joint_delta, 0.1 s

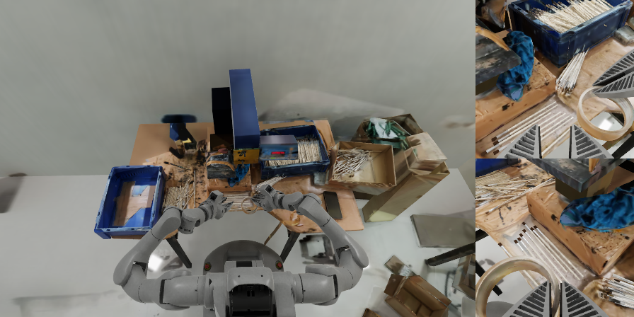R joints -51 -48 -18 -134 57 -78 5, 492 -59 151, 43 51 -75, 77 -63 1, 9. L joints 62 54 5 -143 -108 69 46, 455 78 205, 56 -44 -70, -59 -81 3, 32. Camera -131 34 1445, 56 -1 -83, -2 -100 0

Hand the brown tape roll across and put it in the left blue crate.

R539530465513557485428495 L425532566524485486494501
